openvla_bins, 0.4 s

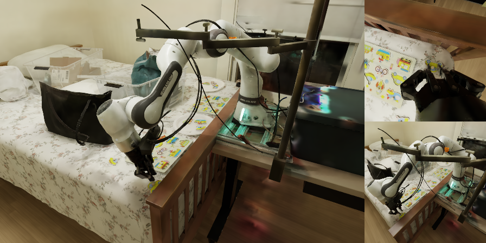R -121 218 954, 40 78 48, -15 57 -81, 28. Camera 718, 0 -87 -49

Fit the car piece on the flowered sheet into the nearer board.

128 142 136 127 126 129 80
